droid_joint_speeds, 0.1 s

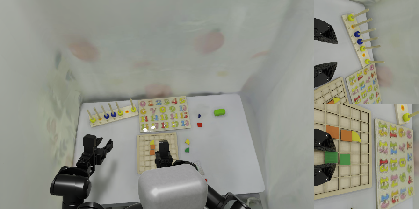R joints -15 -14 51 -99 -59 35 -60, 424 20 20, 63 6 -77, 10 -100 0, 24. L joints 18 20 21 -145 27 73 -7, 422 304 188, 78 -14 -61, -18 -98 0, 39. Camera 3 19 1287, 50 3 -87, 3 -100 -1

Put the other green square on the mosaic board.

[0.01, -0.01, 0.00, -0.01, -0.01, -0.01, 0.00, 0.87, 0.00, 0.00, 0.00, 0.00, 0.00, 0.00, 0.00, 0.57]
